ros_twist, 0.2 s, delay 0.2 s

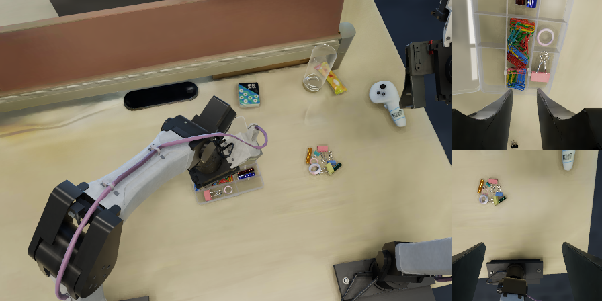R 272 -359 317, 44 -1 -90, -3 -100 0, 87. L 267 45 61, 1 -27 -96, -97 -22 5, 27. Camera 3 43 868, 38 -6 -92, -16 -99 0

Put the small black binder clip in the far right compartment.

right_twist: {linear: {x: 0.000, y: 0.000, z: 0.000}, angular: {x: 0.00, y: 0.00, z: 0.00}}
right_gripper: {position: 0.087}
left_twist: {linear: {x: -0.024, y: 0.144, z: 0.003}, angular: {x: 0.04, y: 0.00, z: 0.12}}
left_gripper: {position: 0.028}
